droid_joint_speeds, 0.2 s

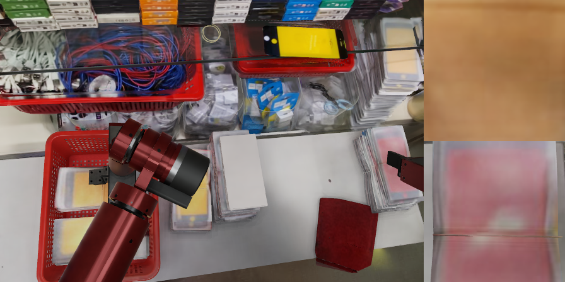R joints 142 -70 23 91 27 -82 -118, 502 -315 128, 52 0 -85, 0 -100 0, 78. L joints -132 -111 113 -44 7 94 -118, 515 287 67, 0 15 -99, 100 -4 0, 72. Camera 367 208 781, 29 -15 -94, -12 -99 12

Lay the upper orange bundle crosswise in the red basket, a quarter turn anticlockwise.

[0.00, 0.00, 0.00, 0.00, 0.00, 0.00, 0.00, 0.00, -0.01, 0.01, 0.01, 0.10, -0.01, -0.10, -0.01, 0.59]
